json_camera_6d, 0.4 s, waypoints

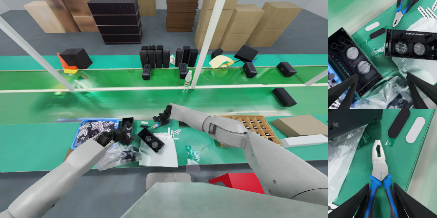R -36 132 947, -45 62 64, -39 -78 48, 44. L -252 190 754, 28 14 95, 81 50 -31, 89. Base. Head 0 58. Camera 904, 0 -54 -84
{"right": {"position": [-0.036, 0.132, 0.947], "rotation": [-0.802, 0.036, -0.596, -0.393, -0.784, 0.481], "gripper": 0.044}, "left": {"position": [-0.252, 0.190, 0.754], "rotation": [0.515, -0.857, -0.028, 0.810, 0.497, -0.311], "gripper": 0.089}, "base": [0.000, 0.000, 0.000], "head": [0.000, 1.008]}

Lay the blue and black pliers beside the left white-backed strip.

{"right": {"position": [-0.034, 0.137, 0.953], "rotation": [-0.798, 0.030, -0.602, -0.395, -0.780, 0.485], "gripper": 0.065}, "left": {"position": [-0.252, 0.189, 0.754], "rotation": [0.515, -0.857, -0.028, 0.810, 0.497, -0.310], "gripper": 0.089}, "base": [0.000, 0.000, 0.000], "head": [0.000, 1.008]}
